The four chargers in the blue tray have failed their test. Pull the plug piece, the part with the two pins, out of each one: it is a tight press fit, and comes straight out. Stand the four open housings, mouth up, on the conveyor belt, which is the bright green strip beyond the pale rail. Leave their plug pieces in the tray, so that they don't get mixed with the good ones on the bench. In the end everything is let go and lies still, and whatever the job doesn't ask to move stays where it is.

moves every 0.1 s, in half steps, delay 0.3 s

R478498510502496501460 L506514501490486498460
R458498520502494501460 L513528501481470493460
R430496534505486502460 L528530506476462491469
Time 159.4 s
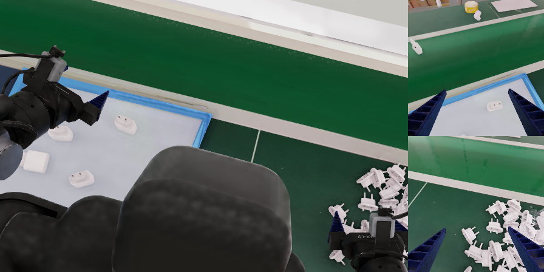C574 R582765283501560580600497501104e579679175 L436733347544558568584500446103e385709242

R412494543507480503476 L531532514470454489488
R402494545508476506488 L534526522470454489500
R397492547510474507500 L531524523470454489500
R397492547513470506500 L527524519469452490500
R397492547513468506500 L526526516469452490500
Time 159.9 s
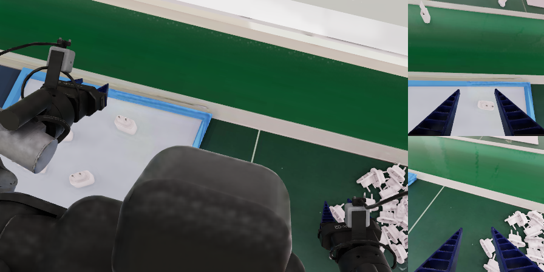C574 R567764290491557582599498512048e579685178 L438742349524571566597485480059e394718253

R400496546510466507500 L523524506467452489500e545498584
R398496546512466508500 L518526495467452489500e465450596
R400496546513466506500 L508526486468452492500
R398496546511468505500 L500528476468452494500
R398494546511470505500 L502528468468450494500e466434566
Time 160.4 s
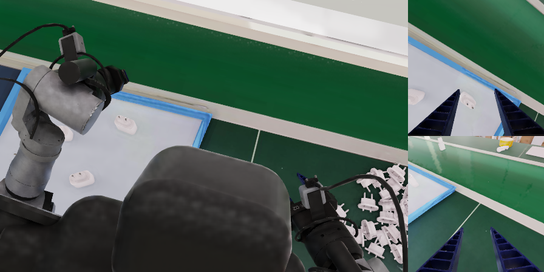C574 R540762303464547581592502539046e586695192 L444749351506587549592476532058e407722278

R398494546510470507500 L501530463466452493500e483452547
R403496544509474504500 L503532464468452492500
R408496543509478504500 L505534465468450492500
R423496533505484502500 L511534467471458491500e506494511
R444498527504490502500 L510534478477464494500
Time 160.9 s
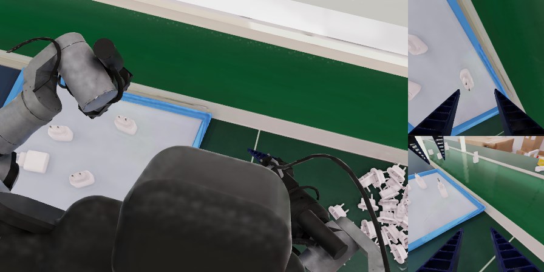C574 R514761315441537572578501563046e591704215 L446756343497598520564486575058e396706295

R470500513 L502520490487482499500
R492502503 L502506496496496498500e498496504
hold
hold
hold
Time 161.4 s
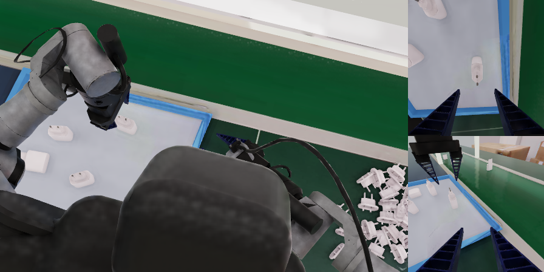C574 R499760321433532567571500571046e588710228 L448763337500600500539500592058e398706297

hold
L503522499
L502544501500498500500
L497560497e493496497
L497564497e489492499
L495546498
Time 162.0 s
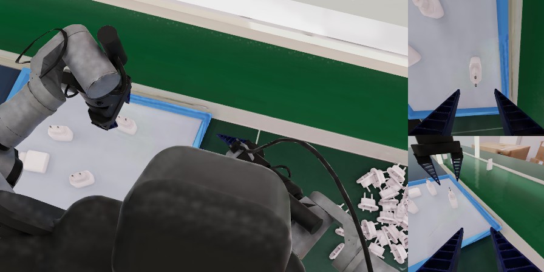C574 R499760321433532567571500571046e588710228 L448766338500600501539499592058e398706297

L496528498
L497512501
L498506499e495492506
Le495490506
hold
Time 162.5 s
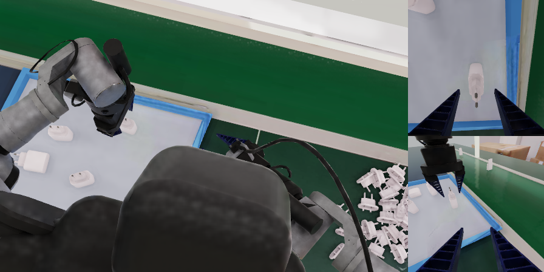C574 R499760321433532567571500571046e588710228 L448776337500600501538499592058e397706296

hold
hold
L497500501500498500460
L497500501500500500460
L500500500500500500460
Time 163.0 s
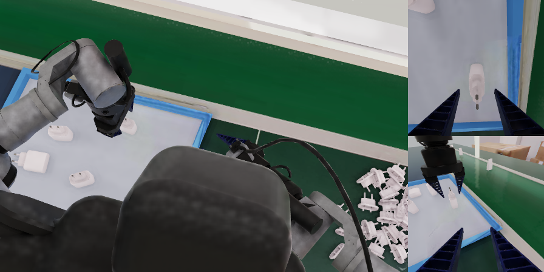C574 R499760321433532567571500571046e588710228 L448777337500600500538500592058e396705296

L500500500500500500476
L500500500500500500489
L500500500500500500489
L500500500500500500489
R487502494500498500500 L501470498
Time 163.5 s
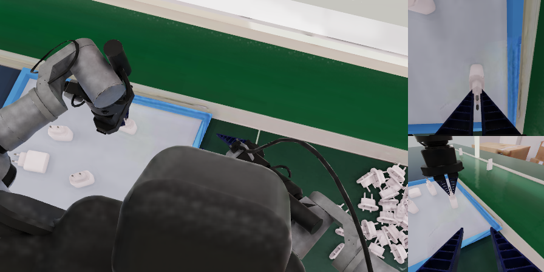C574 R499760321433532567571500571046e588710228 L448777337500600500538500593012e396704297

R474502490500496500500 L501440498
R459504484501490498500 L533424485501512498490
R450504479501486498500 L563424463500522500490e515466544
R446504480500486500500 L591446445501530498490e535476549
R446506478500486500500 L596468438504534502490
R456506482500490500500 L587484441500526500490
R466506487498494499500 L568486456501518498490
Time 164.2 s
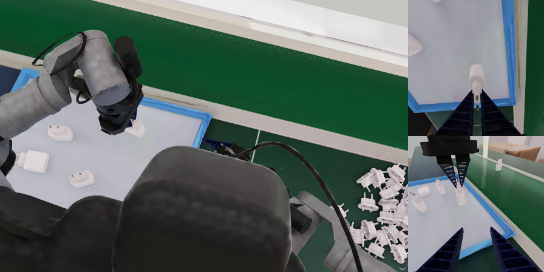C574 R490761318428532562565500576046e586712231 L457762331500600499546501589012e398700302

R484502493 L531494479502508501490e520484523
R496500498 L511498494e501480516
L496498505
hold
hold
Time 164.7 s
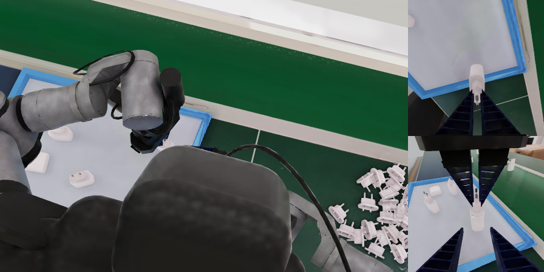C574 R481762314424533557560501580046e583714235 L473759320500600500560500580012e409700309

R486508511
R469514523
R458518529
R456520533
R469516525
R481512518
